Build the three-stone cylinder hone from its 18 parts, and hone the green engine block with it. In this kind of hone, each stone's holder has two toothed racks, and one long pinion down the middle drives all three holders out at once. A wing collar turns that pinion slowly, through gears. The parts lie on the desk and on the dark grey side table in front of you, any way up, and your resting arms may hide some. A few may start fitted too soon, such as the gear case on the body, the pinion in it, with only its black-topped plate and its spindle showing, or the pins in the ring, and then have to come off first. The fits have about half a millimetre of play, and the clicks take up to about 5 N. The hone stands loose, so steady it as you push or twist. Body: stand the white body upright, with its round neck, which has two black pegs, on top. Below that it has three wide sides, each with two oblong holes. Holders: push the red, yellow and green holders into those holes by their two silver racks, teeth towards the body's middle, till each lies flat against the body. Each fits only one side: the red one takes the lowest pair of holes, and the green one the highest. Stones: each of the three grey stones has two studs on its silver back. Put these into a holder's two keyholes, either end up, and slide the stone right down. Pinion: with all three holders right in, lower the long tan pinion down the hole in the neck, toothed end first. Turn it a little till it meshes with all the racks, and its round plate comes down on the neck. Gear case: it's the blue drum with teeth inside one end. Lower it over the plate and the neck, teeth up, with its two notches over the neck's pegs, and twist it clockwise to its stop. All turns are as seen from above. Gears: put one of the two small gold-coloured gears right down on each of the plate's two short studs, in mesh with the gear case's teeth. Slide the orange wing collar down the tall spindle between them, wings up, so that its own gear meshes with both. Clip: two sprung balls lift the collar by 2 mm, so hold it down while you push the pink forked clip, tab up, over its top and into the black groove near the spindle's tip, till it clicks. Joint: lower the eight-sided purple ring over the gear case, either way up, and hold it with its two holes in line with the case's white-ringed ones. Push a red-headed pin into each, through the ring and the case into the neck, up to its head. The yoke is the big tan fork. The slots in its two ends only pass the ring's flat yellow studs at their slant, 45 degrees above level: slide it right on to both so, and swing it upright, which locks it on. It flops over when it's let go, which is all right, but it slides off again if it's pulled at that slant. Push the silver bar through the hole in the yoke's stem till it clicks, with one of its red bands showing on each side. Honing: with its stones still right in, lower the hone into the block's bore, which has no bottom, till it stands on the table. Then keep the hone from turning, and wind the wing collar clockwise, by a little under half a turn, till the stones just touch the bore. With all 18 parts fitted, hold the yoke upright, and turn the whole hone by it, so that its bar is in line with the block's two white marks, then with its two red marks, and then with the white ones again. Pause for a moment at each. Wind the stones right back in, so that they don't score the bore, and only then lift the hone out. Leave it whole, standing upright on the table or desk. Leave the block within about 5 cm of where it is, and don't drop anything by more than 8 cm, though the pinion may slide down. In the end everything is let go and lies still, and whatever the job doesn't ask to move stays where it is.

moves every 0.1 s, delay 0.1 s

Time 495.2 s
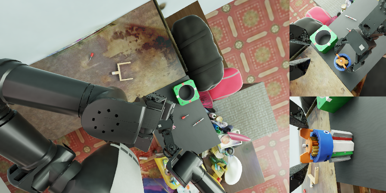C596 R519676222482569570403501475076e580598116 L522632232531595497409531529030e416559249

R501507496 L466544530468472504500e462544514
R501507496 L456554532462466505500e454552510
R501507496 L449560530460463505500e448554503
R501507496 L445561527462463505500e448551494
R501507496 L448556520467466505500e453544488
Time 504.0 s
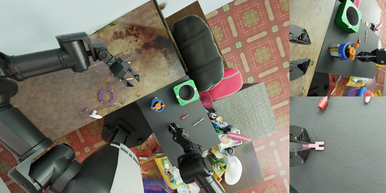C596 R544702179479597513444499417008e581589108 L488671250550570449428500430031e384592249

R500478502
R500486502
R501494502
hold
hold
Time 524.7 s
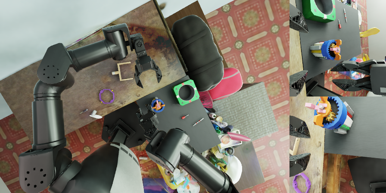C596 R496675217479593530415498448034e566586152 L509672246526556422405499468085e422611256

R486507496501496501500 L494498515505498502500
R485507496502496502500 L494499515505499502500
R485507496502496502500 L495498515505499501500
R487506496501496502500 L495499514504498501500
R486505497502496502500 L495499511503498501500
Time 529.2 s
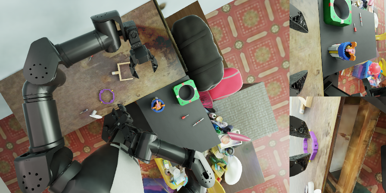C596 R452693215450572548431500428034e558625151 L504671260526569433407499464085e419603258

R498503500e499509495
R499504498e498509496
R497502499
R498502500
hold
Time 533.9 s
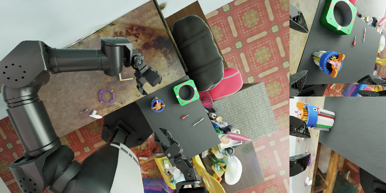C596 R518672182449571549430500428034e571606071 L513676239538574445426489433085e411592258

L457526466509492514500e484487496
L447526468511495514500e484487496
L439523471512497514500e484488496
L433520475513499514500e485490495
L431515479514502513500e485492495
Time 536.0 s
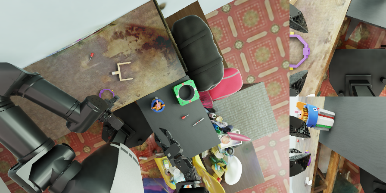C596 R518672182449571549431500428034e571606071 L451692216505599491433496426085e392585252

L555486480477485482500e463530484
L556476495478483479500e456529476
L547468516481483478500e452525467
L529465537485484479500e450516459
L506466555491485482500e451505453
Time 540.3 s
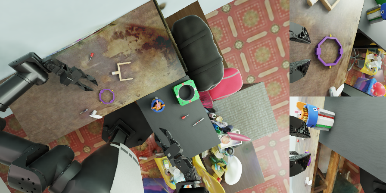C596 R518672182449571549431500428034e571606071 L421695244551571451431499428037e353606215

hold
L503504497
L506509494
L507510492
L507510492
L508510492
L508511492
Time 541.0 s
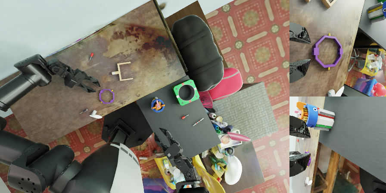C596 R518672182449571549431500428034e571606071 L424699241551571451431499428037e353606216

L504507495
L504507495
L506509494
L504506495
L501502498500501500464
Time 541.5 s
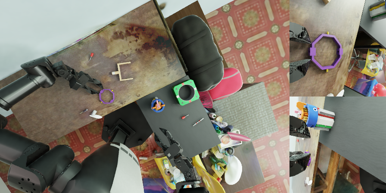C596 R518672182449571549431500428034e571606071 L426703238551571451431499428037e354606217

L501500500500500500464
L500500500500500500474
L500500500500500500482
L500500501500500500482
L500500501500500500482
L500494500
L500488500
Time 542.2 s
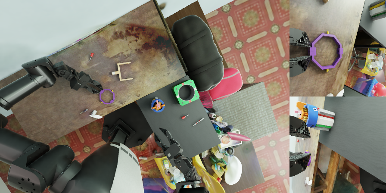C596 R518672182449571549431500428034e571606071 L427703238550571450431499428020e354606217

L500484500
L500488501
L500488501
L500486500
L501484500
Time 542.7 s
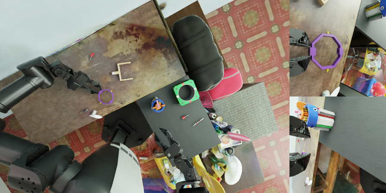C596 R518672182449571549431500428034e571606071 L427697238550571450430499428020e352606214

L500484500
L500485500
L500485501
L500484500
L500489500
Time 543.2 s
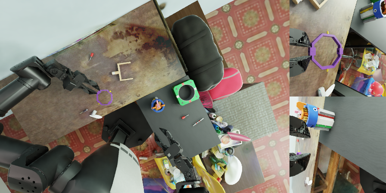C596 R518672182449571549431500428035e571606071 L427689238551570450431499428020e350604210

L500489500
L499487500
L500485501
L500484500
L500484500
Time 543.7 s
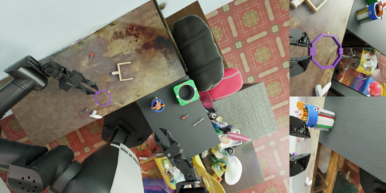C596 R518672182449571549431500428035e571606071 L427683238551570450431499428020e349603207

L500485500
L500491500
L499496500
hold
hold
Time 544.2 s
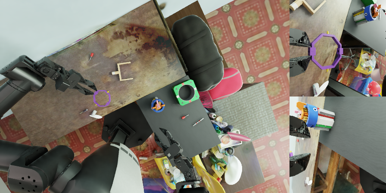C596 R518672182449571549431500428035e571606071 L427678238551571450431499428020e348603205

hold
L504498503500499500490e500499501
L515493510501497499490e502495508
L532485520503495497490e505490517
L547479526503493497490e508486526
L561476527503492496490e513485533
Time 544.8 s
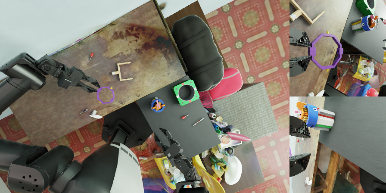C596 R518672182449571549431500428035e571606071 L436674244556570456436502423020e350600210

L572476523503491496490e517486538
L580478515501491496490e522488541
L583481503500492497490e527492543
L582486490499493498490e531498543
L577491477498494499490e534504540
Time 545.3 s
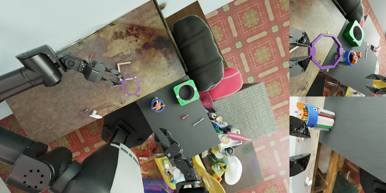C596 R518672182449571549431500428035e571606071 L474664253568567470453507412020e360595228

L568497466497496501490e536509537
L557500457497497502490e536514532
L545502453498498502490e534517526
L532503453499500503490e530520520
L522502457499501503490e527522515
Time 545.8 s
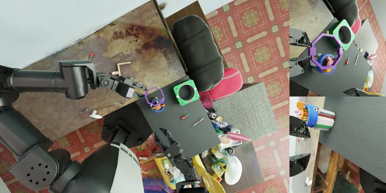C596 R518672182449571549431500428035e571606071 L503664236568568473462501407020e377600244

L515500464499501502490e521519510
L509500474e516515507
L505500485501501500490e509509504
L502500493e505504502
L502499497
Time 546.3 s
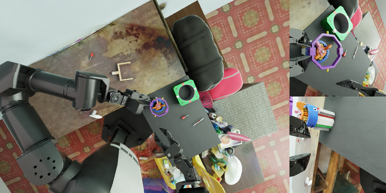C596 R518672182449571549431500428035e571606071 L508665223566570473462500408020e385607248

hold
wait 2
L501501500
L500502500
L500503500
L500503500
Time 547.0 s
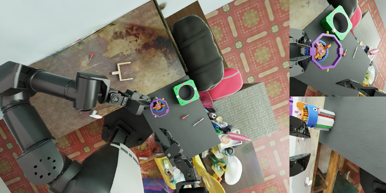C596 R518672182449571549431500428035e571606071 L508665222566570473462500408020e385608249

L500504500
L500503500
L500503500
L500503500
L500504500
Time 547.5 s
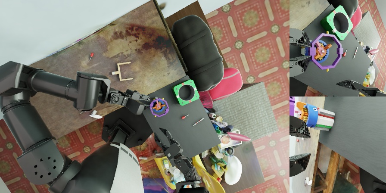C596 R518672182449571549431500428035e571606071 L508666222566570473462500408020e385608248

L499504499
L499504499
L499504499
L499503499
L499502500
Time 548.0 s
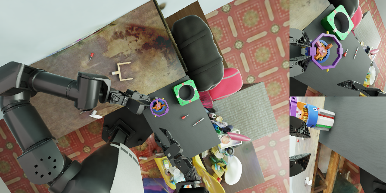C596 R518672182449571549431500428035e571606071 L508668222566570473462500408020e386609248

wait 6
L500505500501501502490
L501510500502501504490
L503512498502501504490
L503511498502501504490
L502507499501500503490
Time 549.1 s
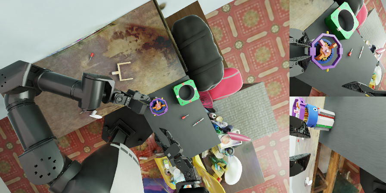C596 R518672182449571549431500428035e571606071 L508673222561574474461500408020e389611250

L503504500501500501490
L502506500501500501490
L501507500
L501506500
L499503500
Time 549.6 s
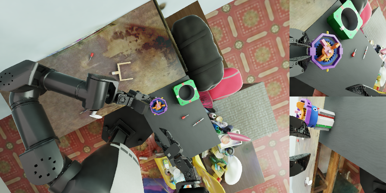C596 R518672182449571549431500428035e571606071 L508676223560576475461500408020e392613250

L498501499
L498501500
L498502500499500498490
L499503500499500497490
L498505499499500497490
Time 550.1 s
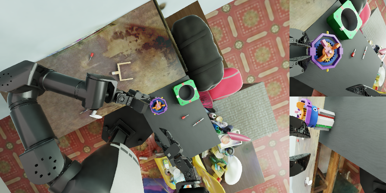C596 R518672182449571549431500428035e571606071 L508676223561575474461501408020e390612249

L498505498498500497490
L498505498498500497490
L498506499
L499507500
L499504500
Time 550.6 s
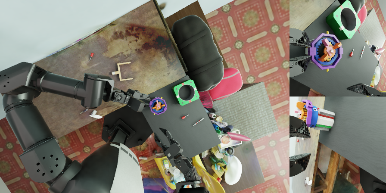C596 R518672182449571549431500428035e571606071 L508679223565571473461501408020e386612248

L499504500
L500505499
L500506499
L500504500
L500503500
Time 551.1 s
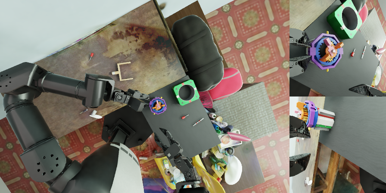C596 R518672182449571549431500428035e571606071 L508681222565571473461501408020e386613248

L500504500
L500504500
L500504500
L500504500
L500503499
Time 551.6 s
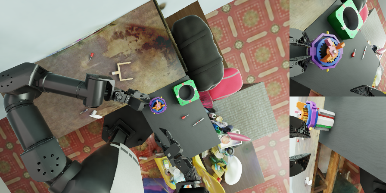C596 R518672182449571549431500428035e571606071 L508682223565571473461501408020e386613247

L500503499
L500503499
L500503499
L500503500
L500503500
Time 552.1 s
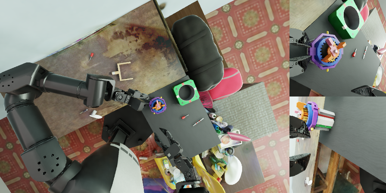C596 R518672182449571549431500428035e571606071 L508683223565571473461501408020e386614247

L500504500
L500504499
L500503499
hold
hold
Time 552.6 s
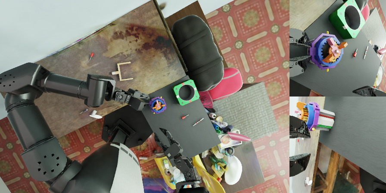C596 R518672182449571549431500428035e571606071 L508684223565571473461501408020e386614247

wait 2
R503497501499504500495
R507495501498509500495
R511491503497512500500
R513490504496515500500
R515488506497516500500
R514487505497516500500
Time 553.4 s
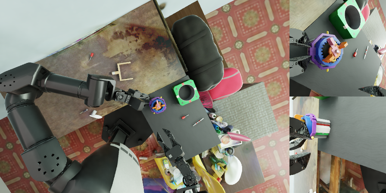C596 R523669183459574554417495445030e571604071 L508684222565571473461500408020e386614247

R516489505496518500500
R517490506496518500500
R517492506496517500500
R517494506496517500500
R516497506496518501500
